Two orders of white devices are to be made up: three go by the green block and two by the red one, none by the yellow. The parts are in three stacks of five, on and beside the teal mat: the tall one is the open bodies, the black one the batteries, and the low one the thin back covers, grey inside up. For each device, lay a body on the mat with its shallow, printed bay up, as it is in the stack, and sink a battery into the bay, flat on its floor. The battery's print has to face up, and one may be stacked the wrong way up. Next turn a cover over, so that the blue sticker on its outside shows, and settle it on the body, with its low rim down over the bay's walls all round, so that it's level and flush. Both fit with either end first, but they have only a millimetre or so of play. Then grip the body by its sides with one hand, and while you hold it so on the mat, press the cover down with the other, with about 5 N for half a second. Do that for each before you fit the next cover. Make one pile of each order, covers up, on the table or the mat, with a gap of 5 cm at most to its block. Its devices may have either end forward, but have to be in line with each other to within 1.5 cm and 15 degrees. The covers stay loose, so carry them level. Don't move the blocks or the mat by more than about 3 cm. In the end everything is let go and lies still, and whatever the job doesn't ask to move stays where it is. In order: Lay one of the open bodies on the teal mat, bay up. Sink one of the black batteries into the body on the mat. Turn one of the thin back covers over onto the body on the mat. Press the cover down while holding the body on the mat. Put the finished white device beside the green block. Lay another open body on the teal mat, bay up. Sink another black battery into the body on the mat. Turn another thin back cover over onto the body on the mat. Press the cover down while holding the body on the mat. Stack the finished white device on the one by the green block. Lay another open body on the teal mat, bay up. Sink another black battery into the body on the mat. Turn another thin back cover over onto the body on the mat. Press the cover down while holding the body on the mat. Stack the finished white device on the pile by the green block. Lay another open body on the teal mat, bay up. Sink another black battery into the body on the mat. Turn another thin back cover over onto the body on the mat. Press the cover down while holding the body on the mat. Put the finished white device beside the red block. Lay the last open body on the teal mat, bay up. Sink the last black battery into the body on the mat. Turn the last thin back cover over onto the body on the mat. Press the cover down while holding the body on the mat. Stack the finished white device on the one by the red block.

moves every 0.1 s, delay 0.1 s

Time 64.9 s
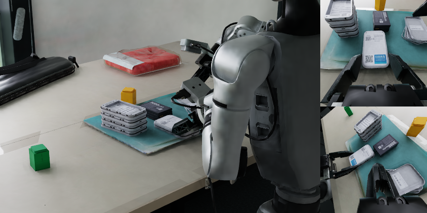C521 R514622581437569464477527593000e580591576 L511634558447556563574495567059e525619488

L502502502
L502501502
L502501502499500501490
L501501501498500503490
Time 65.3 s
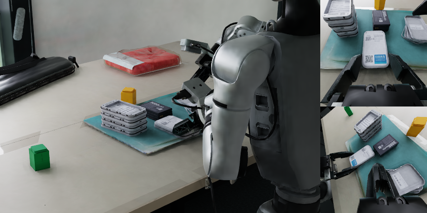C521 R514622581437569464477527593000e580591576 L511634559447556563574495567059e525619488

L501501501497500504490
L501502500497501504490
L500501500498501502490
L499501499
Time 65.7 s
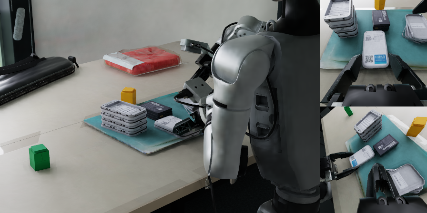C521 R514622581437569464477527593000e580591576 L511634559445556561574499568059e525619490

hold
L501500500e505501500
L501500500500500500514e506501500
L500500500500500501509
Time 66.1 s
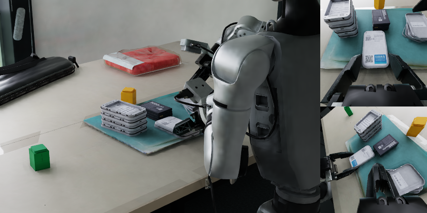C521 R514622581437569464477527593000e580591576 L511634559445557561574500567061e525619489

L499500500500500501505
hold
hold
hold
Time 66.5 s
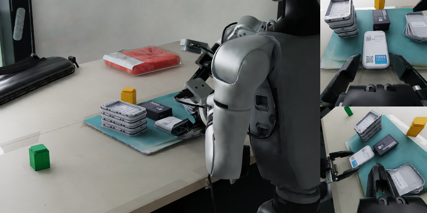C521 R514622581437569464477527593000e580591576 L511634559444556561574500567068e526619489

L501503500502500502500
L502506500504500504500
L502507499505500505500
L501505499504500504500
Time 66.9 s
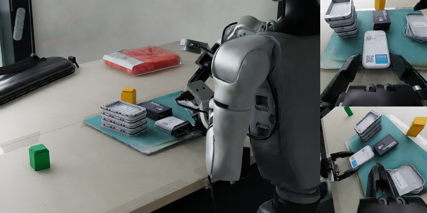C521 R514622581437569464477527593000e580591576 L511636558443553563574500568068e526619488

L501503500503500503500
L501502500
L500502499
L500502499500500500494
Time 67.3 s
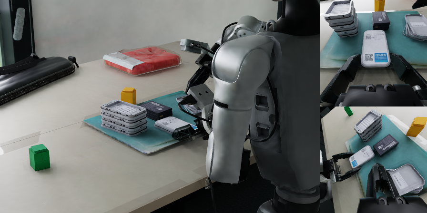C521 R514622581437569464477527593000e580591576 L511636559441549564574500568068e526619486

L500502499500500500494
hold
hold
hold
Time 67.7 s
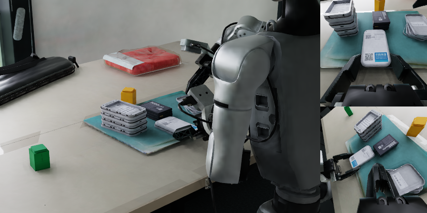C521 R514622581437569464477527593000e580591576 L511637558441548564574500568063e526619485

hold
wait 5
L500500500500500500486
L500500500500500500486
L500500500500500500490
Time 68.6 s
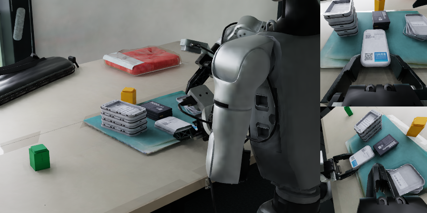C521 R514622581437569464477527593000e580591576 L511637558441548565574500567060e526619485

L500500500500500500490
L500500500500500500490
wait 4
L500500500500500500514
L500500500500500500507
hold
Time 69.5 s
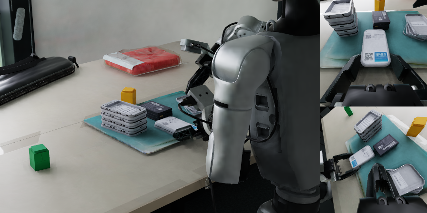C521 R514622581437569464477527593000e580591576 L511637558441548565574500567063e526619485

hold
hold
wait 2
L500495500
L500490500
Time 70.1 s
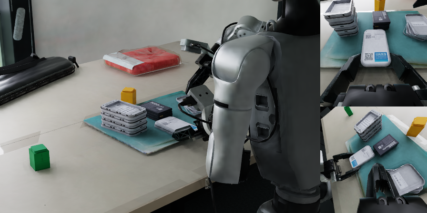C521 R514622581437569464477527593000e580591576 L511637558441548565574500567066e526619485

L501490500
L500494501
L500497501
L500498501
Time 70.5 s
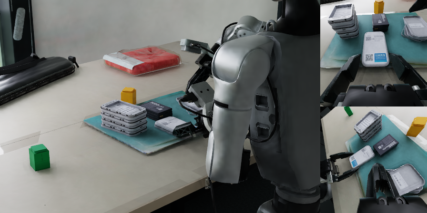C521 R514622581437569464477527593000e580591576 L512635558441548565574501567066e526619486

L500498501
L500498501
L500498501
L500499501500500500492
L500500501500500500492
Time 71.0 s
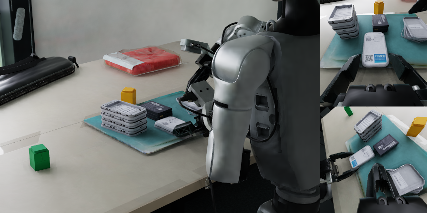C521 R514622581437569464477527593000e580591576 L512634558441548565574500567065e526619486

hold
hold
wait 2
L500500500500500500490
L500500500500500500490
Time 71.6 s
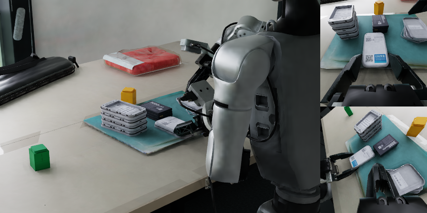C521 R514622581437569464477527593000e580591576 L512634559441548565574500567060e526619486

L500500500500500500491
L500500500500500500492
L500500500500500500492
L499500500
L499500501
L498500501
L498501502
L499501501
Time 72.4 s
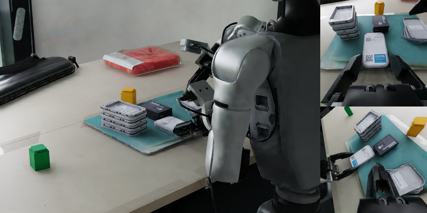C521 R514622581437569464477527593000e580591576 L511634559441548565574500567059e526619486

hold
hold
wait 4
L501501499
L501501499499500500514
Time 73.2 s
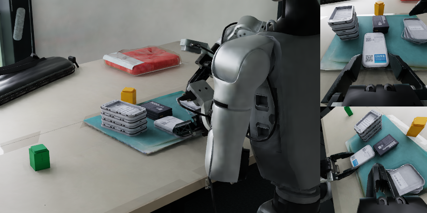C521 R514622581437569464477527593000e580591576 L511634559441548565574500567059e526619487

L501501499499500500510
L500500500499500500505
hold
hold
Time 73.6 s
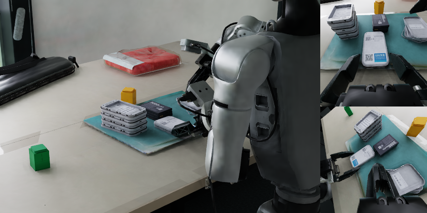C521 R514622581437569464477527593000e580591576 L511635559441549565574501567069e526619487

hold
L500501500
L500505500
L500507500
L500506500
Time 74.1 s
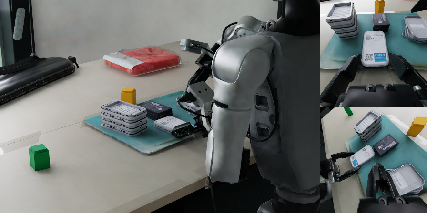C521 R514622581437569464477527593000e580591576 L511636559441549564574500568068e526619487

L499504500
L500502500
L500501499
L500501499500500501494
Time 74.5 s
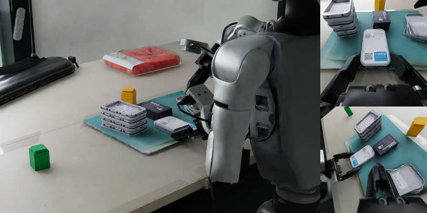C521 R514622581437569464477527593000e580591576 L511637559441549564574500568068e526619486

L500501499500500501494
hold
hold
hold
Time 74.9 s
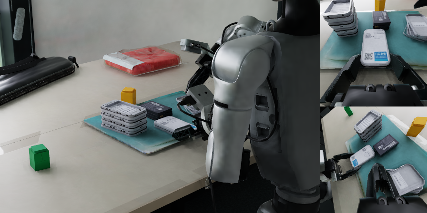C521 R514622581437569464477527593000e580591576 L511637559441549564573500568063e526619486

hold
hold
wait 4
L500500500500500500486
L500500500500501500486
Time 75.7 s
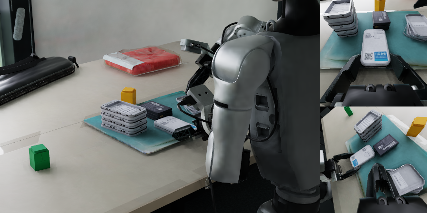C521 R514622581437569464477527593000e580591576 L511637559441549564574500568061e526619486

L499500500500500500490
L500500500500500500490
L500500500500500500490
hold
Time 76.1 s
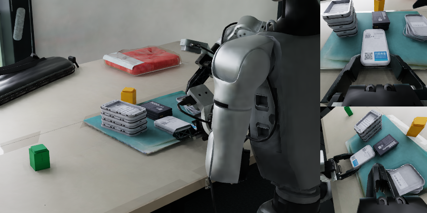C521 R514622581437569464477527593000e580591576 L511637559441548565574500567060e526619486

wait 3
R496504494
R491508488
R485514479
R483517476
R488513482
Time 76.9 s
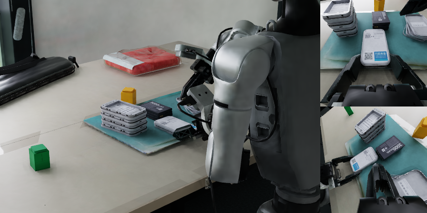C521 R509625576437569464476527593000e577593575 L511637559441548565574500567060e526619486

R490511485
R491511485
R490510484
R494509489
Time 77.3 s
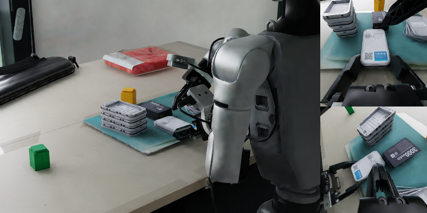C521 R505628570437569464477527593000e574597572 L511637559441548565574500567060e526619486

R496509491
R497511492
R498510492
R499508496
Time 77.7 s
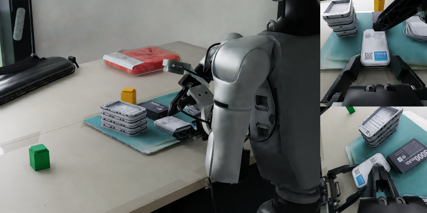C521 R503631566437569464477527593000e572599570 L511637559441548565574500567060e526619486

R500507497
R500509498
R500510498
R500510498
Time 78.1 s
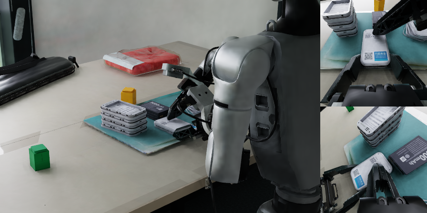C521 R502633566437569464477527593000e572600570 L511637559441548565574500567060e526619486

R502509498
R503509498
R504509498
R504508498
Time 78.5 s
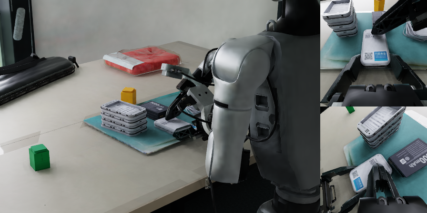C521 R501633566435567464476526593000e572600569 L511637559441548565574500567060e526619486

R504508498
R505508498
R504508498
R504508498
R504507498
R504507499
R504507499
R504507498
R504507499
R504507499
R504507499
R504507499
R504507499
R504507499
R504507499
R508498504
R512489509
R518483517
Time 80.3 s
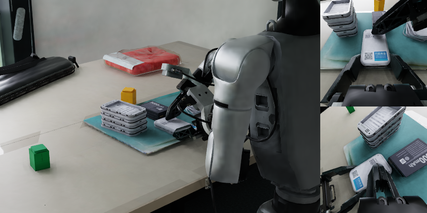C521 R502633566436568464476526593000e573599570 L511637559441548565574500567060e526619486

R518478524
R517475526503505505540 L500497500
R518477527506511507540 L500492500
R511482517505509507540 L500493500
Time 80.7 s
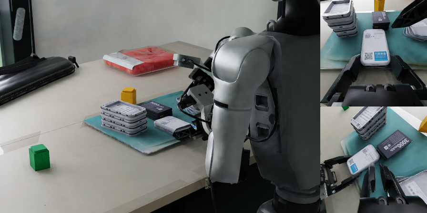C521 R510629575438571468480526595011e577596573 L511637559441548565574500567060e526619486

R502486508503504505532e507501500 L500494501e497500502
R504488510505507505519 L504490492
R505492509504507504507e509505497 L505490492e497499494
R503491506502504503500e506502498 L506491497503501499490e495499497
